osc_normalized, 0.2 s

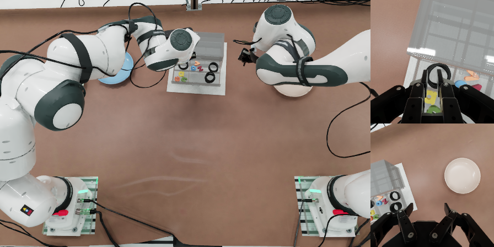R 491 -245 169, 15 -8 -99, -43 -90 0, 88. L 587 67 92, 40 5 -92, 14 -99 1, 17. Camera -44 20 1046, 32 3 -95, 0 -100 -3

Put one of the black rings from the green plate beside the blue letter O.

[0.000, 0.000, 0.000, 0.000, 0.000, 0.000, -1.00, -0.039, 0.183, 0.014, -0.003, 0.009, -0.064, 0.36]
